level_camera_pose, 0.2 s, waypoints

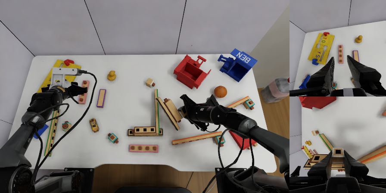R 136 744 251, -40 85 35, 54 52 -66, 31. L -333 679 350, -8 77 64, 100 8 2, 39. Camera 854, -3 92 40, 100 4 0
R534686313460585535554552434031 L417670338492577564600508502039

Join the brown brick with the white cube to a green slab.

R532683315459581542558558443000 L426667338499578563600505495039
